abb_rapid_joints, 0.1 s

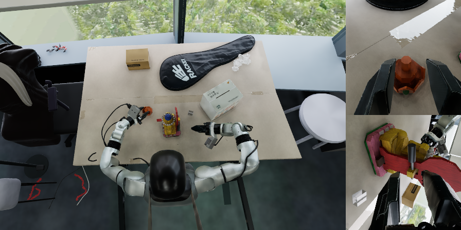R joints -55 -90 55 6 -44 -65 -25, 241 -133 136, 18 85 -49, 0 50 87, 25. L joints -41 55 -32 14 -48 16 -27, 387 122 55, 65 -64 -40, -70 -71 0, 34. Camera 3 -15 1039, 33 -2 -94, -6 -100 0
T_ROB_R: MoveAbsJ [-55.1,-89.8,54.9,6.0,-43.6,-65.3,-24.7], vmax, fine, tool0;
T_ROB_R: g_MoveTo 24.7;
T_ROB_L: MoveAbsJ [-40.5,54.6,-31.9,14.4,-48.5,16.1,-26.7], vmax, fine, tool0;
T_ROB_L: g_MoveTo 33.6;

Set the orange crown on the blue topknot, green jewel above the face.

T_ROB_R: g_MoveTo 26.3;
T_ROB_L: MoveAbsJ [-44.1,49.8,-34.4,21.6,-45.0,14.7,-27.1], vmax, fine, tool0;
T_ROB_L: g_MoveTo 34.1;
